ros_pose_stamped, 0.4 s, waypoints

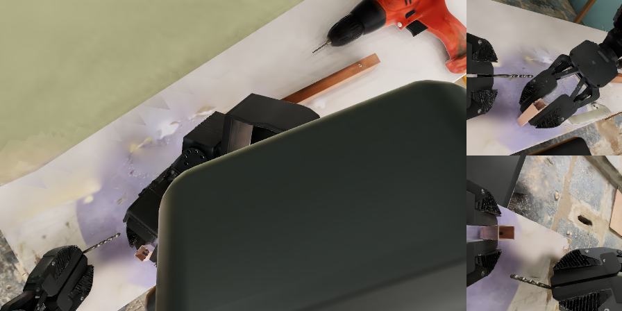R 182 157 34, -23 67 -71, 94 34 1, 16. L 220 242 100, 41 -66 -63, -82 4 -57, 4. Camera 121 39 824, 14 -9 -99, -55 -84 0
right_pose: {position: {x: 0.1816, y: 0.1574, z: 0.0336}, orientation: {x: -0.531, y: -0.757, z: -0.222, w: 0.310}}
right_gripper: {position: 0.0163}
left_pose: {position: {x: 0.2203, y: 0.2424, z: 0.0999}, orientation: {x: 0.546, y: -0.719, z: 0.427, w: 0.040}}
left_gripper: {position: 0.0037}

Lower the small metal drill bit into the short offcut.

right_pose: {position: {x: 0.1816, y: 0.1574, z: 0.0336}, orientation: {x: -0.531, y: -0.757, z: -0.222, w: 0.309}}
right_gripper: {position: 0.0000}
left_pose: {position: {x: 0.2069, y: 0.2319, z: 0.1353}, orientation: {x: 0.375, y: -0.811, z: 0.447, w: -0.038}}
left_gripper: {position: 0.0000}
